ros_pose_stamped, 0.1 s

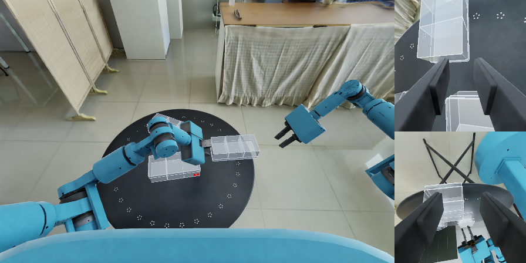R 556 -356 103, -13 58 -81, -99 -7 12, 41. L 509 -41 99, 29 -50 -82, -95 -7 -29, 26. Base. Head 0 50. Camera 64 -3 730, 66 0 -75, 0 -100 0
right_pose: {position: {x: 0.5562, y: -0.3556, z: 0.1033}, orientation: {x: -0.682, y: 0.662, z: 0.262, w: 0.169}}
right_gripper: {position: 0.0414}
left_pose: {position: {x: 0.5091, y: -0.0405, z: 0.0992}, orientation: {x: 0.672, y: -0.676, z: 0.291, w: 0.078}}
left_gripper: {position: 0.0256}
base: {forward: 0.0000, left: 0.0000, turn_left: 0.000}
head: {pan: 0.000, tilt: 0.871}

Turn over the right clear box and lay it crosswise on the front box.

right_pose: {position: {x: 0.5701, y: -0.3428, z: 0.0971}, orientation: {x: -0.687, y: 0.659, z: 0.251, w: 0.176}}
right_gripper: {position: 0.0416}
left_pose: {position: {x: 0.5252, y: -0.0354, z: 0.0920}, orientation: {x: 0.676, y: -0.674, z: 0.289, w: 0.071}}
left_gripper: {position: 0.0227}
base: {forward: 0.0000, left: 0.0000, turn_left: -0.001}
